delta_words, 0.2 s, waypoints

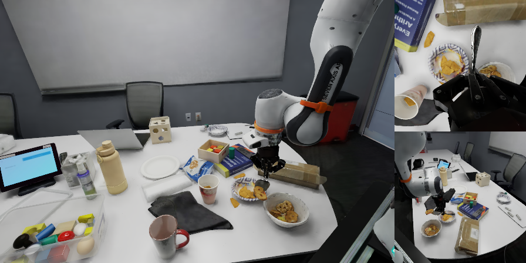R 242 499 625, 8 99 11, 83 -1 -56, 7. Camera 630, -3 42 91, 100 7 0

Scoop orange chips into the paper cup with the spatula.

R left 22 down 1 away 19 cw 3 close 6
